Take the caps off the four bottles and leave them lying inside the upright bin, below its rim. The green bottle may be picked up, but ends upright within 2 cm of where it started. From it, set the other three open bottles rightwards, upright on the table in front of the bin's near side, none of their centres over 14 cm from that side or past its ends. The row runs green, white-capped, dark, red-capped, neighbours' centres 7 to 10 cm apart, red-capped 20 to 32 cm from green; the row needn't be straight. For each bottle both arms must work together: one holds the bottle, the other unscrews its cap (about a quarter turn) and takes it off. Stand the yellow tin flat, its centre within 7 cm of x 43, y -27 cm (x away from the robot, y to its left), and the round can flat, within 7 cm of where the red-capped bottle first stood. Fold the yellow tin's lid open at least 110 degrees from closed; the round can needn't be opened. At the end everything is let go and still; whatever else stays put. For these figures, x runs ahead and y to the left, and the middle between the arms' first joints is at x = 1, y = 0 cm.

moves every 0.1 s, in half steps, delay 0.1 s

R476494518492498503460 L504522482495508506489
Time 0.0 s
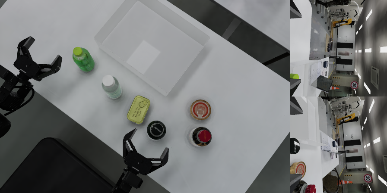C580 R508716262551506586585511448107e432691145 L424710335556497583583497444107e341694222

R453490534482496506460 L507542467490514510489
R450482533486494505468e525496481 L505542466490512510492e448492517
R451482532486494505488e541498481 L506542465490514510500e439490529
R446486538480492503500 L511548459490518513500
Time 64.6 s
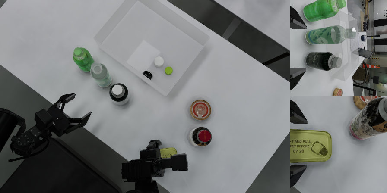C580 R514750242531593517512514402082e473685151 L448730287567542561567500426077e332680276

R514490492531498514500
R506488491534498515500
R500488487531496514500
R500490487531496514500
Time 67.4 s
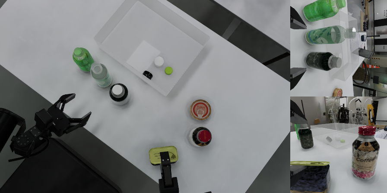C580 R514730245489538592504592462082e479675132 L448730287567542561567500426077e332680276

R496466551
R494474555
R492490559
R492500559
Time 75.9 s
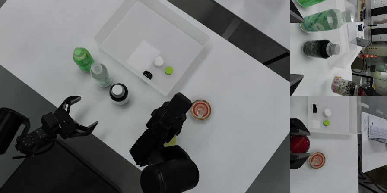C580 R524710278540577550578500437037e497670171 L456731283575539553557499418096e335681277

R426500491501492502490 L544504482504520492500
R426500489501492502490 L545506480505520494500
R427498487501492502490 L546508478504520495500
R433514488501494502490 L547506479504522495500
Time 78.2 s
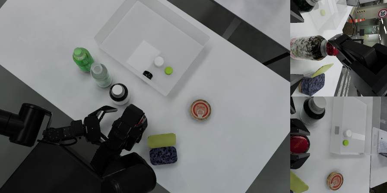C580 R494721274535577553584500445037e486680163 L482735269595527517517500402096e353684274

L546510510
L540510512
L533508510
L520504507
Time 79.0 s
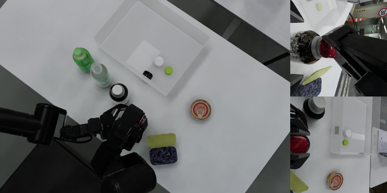C580 R495721274535577553584500445037e486680163 L494739271595526516517500401096e364686270

L515502506
L515502506
L512502506
L508500504
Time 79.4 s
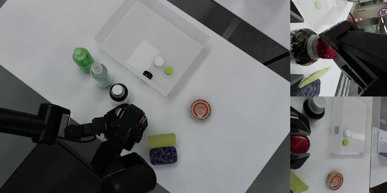C580 R495721274535577553584500445037e486680163 L497739272595526516517500401096e367686269

L502500503
hold
hold
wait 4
L498500501499500498460
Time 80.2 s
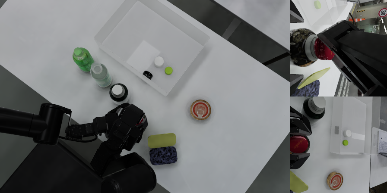C580 R495721274535577554584500445037e486680163 L498739272595526517517500402096e368686269

L500500500499500498460
L500502500500500500460
L499502498500500500460
L499500498500500500460
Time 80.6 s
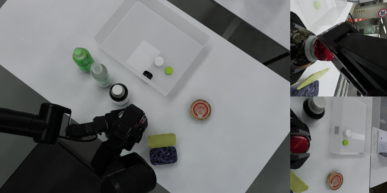C580 R495721274535577554584500445037e486680163 L498739272595526517517500402065e368686269

L500500500500500500460
L500500500500500500460
R498500501500482500490
R497500502500466500490
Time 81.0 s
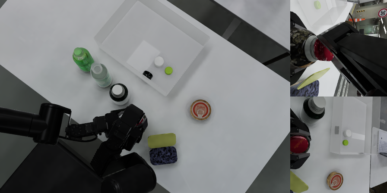C580 R494722274534577555585500447037e487679163 L498739272595526517518500402065e368686269

R500498500499460498490
R500498500499460498490
R500496500499462498490
R500496500500462500490
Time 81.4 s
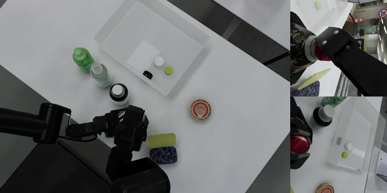C580 R494722274517577562596501473037e495672161 L497740273595526517518500402065e368686269

R499498498500460500490
R499498498499462498490
R499498498499462498490
R499498498500462500490
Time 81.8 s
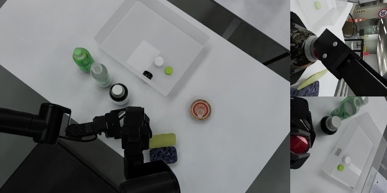C580 R493721274498577564600500502037e501664160 L498739273595526517518500402065e368686269

R499498498500462500490
R499500498500462500490
R499500498500462500490
R499500498499462498490
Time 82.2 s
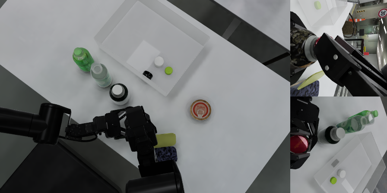C580 R492721274482577562596500527037e505658160 L498739272595526517518500402065e368686269

R499500498499462498490
R499500498500462500490
R500500500500462500490
R499500498500462500490
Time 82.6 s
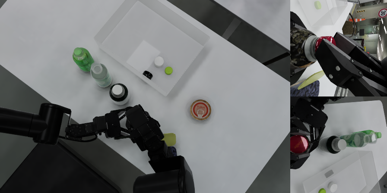C580 R491721274463577553582500557037e508653163 L497740272595526517517500402065e368686269

R499500498500464500490 Le506494508
R500500500498464501490 Le506494508
R500498500498462501490 L502496503
R500496500500462500490
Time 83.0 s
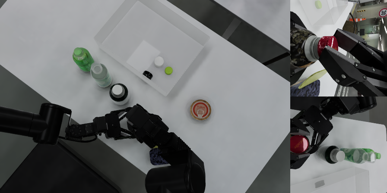C580 R491720273449576540562500578037e509652168 L497740272595526517517500402065e369685269

R500498500500464500490
R500500500500464500490e490512543
R500492503499480498490e494508525
R501484504
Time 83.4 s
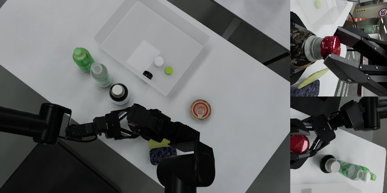C580 R491719273441577526540500592037e508653175 L498739272595526517517500401065e369685269

R500488500
R500488500
R503490498
R506486498
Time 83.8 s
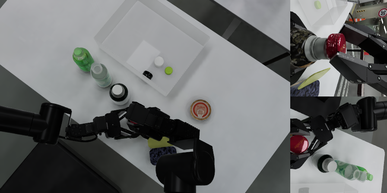C580 R490716273441577525539500592037e508652176 L498739272595526517517500402065e369685270

R506486498
R506486498
R506490498
R506496498
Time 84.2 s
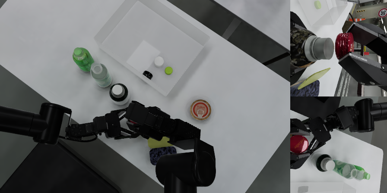C580 R490713273441577525539500592037e509651175 L498739272595526517517500402065e369685270

R506500498
R506502498
R506502498
R506502498
R506502498
R504502499
hold
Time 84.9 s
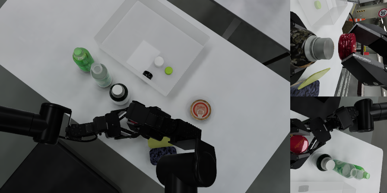C580 R490713273441577525539500592037e509651175 L498740272595526517517500402065e369685270

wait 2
R506500511500514500490
R511500522498526501490
R512496526498532501490 L496492505500486500490
R512496529499536498490 L493486513500474500490
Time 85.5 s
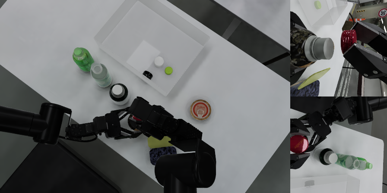C580 R493713276445577532551501586037e509651175 L497739273595526519520500402065e369685269

R512496529499536498490 L493492510500470500490
R512496529500536500490 L491498512500466500490
R510496530500536500490 L491502512497464500490
R506496531498536501490 L490506513498464501490
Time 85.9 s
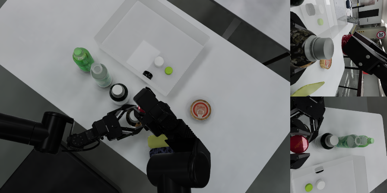C580 R497712282457578546574501567037e509652174 L496737277587526542543500410065e370687265

R507498532498536501490 L491504514500464500490
R507498532500536500490 L491502514499464498490
R507500532500536500490 L493520508498474501490
R505502534500536503490 L497538502498486501490
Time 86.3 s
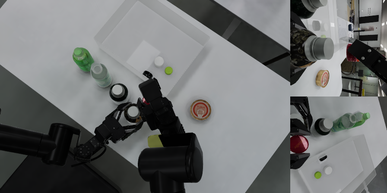C580 R501712289473579555590501543037e507655177 L494738281574525563565500424065e376688257

R504506535500536503490 L496530501500494500490
R505508534498536501490 L506504501
R504512532498536501490
R505514534500536503490e452548542
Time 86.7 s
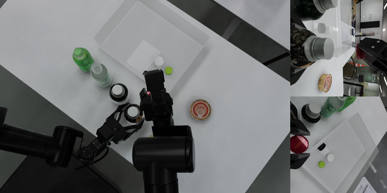C580 R505713295490580560599500516037e501661184 L493742282571526566568499427065e381686256

R503518533500536503490e446548544
R500520536501538504490
R501520534501538504490
R500522533498536504490
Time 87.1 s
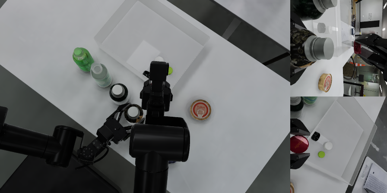C580 R509715300506580560600499491037e493668191 L493742282571526566568499427065e381686256

R500522533498536504490
R500520536501536504490e457508546
R501528537501538504490e463498544
R515534536498538501490
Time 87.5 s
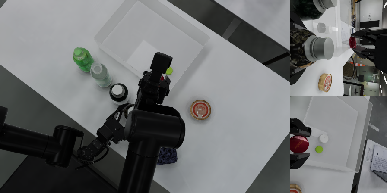C580 R512720307524580554592500460037e481672202 L493742282571526566568499427065e381686256

R508548537500522503490
R503560533500508503490
R509560521500506500490
R505540516e509478518
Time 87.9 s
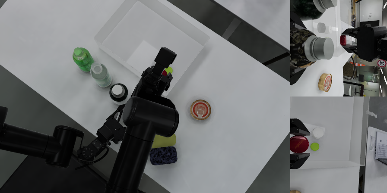C580 R515730313531581550585501447037e476670209 L493742282571526566568499427065e381686256

R503534513e511476517
R519530505
R510526507
R502520509
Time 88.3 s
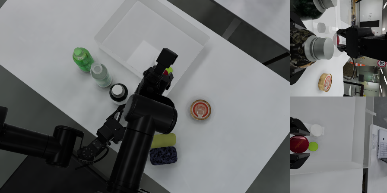C580 R517738315531581550584501446037e477667213 L493742282571526566568499427065e381686256

R502516509
R500514507e502478519
R499512508e502478519
R512510503
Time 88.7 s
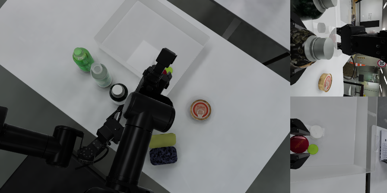C580 R516742317531581550584502446037e476663216 L493742282571526566568499427065e381686256

R506510505
R498508507
R496502505
hold
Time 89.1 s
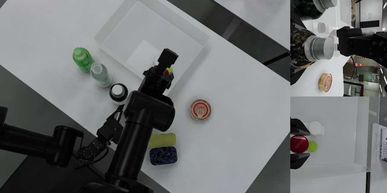C580 R518745318531581550584501446037e476661219 L493742282571526566568499427065e381686256

hold
hold
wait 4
R500500500500500500518 L500500500500500500514
R500500500498500501518 L500500500500500500514
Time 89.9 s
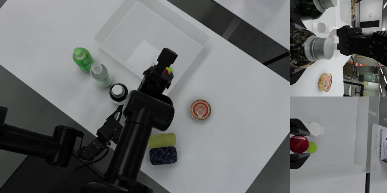C580 R518744318531581550584501446037e475661219 L493742282571526566568499427065e381686256

R500500500498500501515 L500500500500500500512
R501498502500500500505
hold
hold
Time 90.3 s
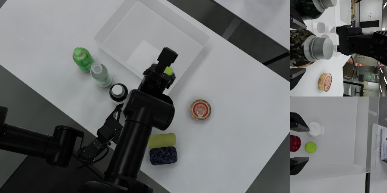C580 R518744318531581550584501446054e476660220 L493742282571526566568499427078e381686257

hold
R494474489 L485496487
R490446480 L469490473
R497448480 L471494472
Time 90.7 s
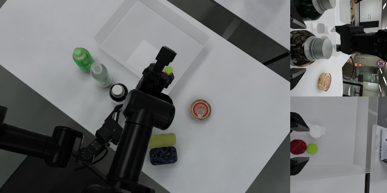C580 R516740317531581549584500446054e477662217 L492740280571525566568499427078e379687258

R501452474 L469494469
R497444470 L463490465
R500436467502500499500 L458492462
R520466454503496498500e539510442 L462490464
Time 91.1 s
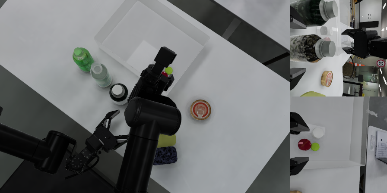C580 R515728312531581550584500446054e483667207 L485738274571525566568499427078e373688260

R540496444505494496500e548506431 L465492467
R559514429501496494500 L469492469
R553518437500494497500 L481498482
R551524441502494496500 L494502492e487506493
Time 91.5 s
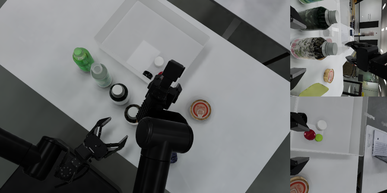C580 R521726302530579554587501450054e490669195 L478736268571526566568499427078e367689262

R552526440502496496500 Le491506492
R533520457 L496502501
R534518459500496497500
R537520456503492498500
